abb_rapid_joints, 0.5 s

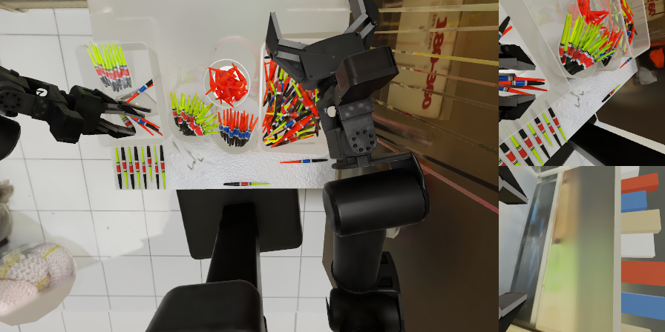R joints 18 -8 -3 -136 -9 38 4, 461 -221 279, 96 15 -24, 15 -99 0, 107. L joints -35 47 -61 -78 6 -21 -76, 314 153 84, -40 -58 -71, -82 57 0, 34. Camera 344 -122 699, -26 4 -96, -13 -99 0
T_ROB_R: MoveAbsJ [17.8,-8.0,-2.7,-136.5,-9.2,37.9,4.2], vmax, fine, tool0;
T_ROB_R: g_MoveTo 106.6;
T_ROB_L: MoveAbsJ [-34.6,47.3,-61.1,-78.1,6.2,-21.2,-76.0], vmax, fine, tool0;
T_ROB_L: g_MoveTo 34.1;

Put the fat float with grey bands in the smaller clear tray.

T_ROB_L: MoveAbsJ [-22.4,56.4,-60.4,-115.3,8.4,11.4,-53.2], vmax, fine, tool0;
T_ROB_L: g_MoveTo 34.6;
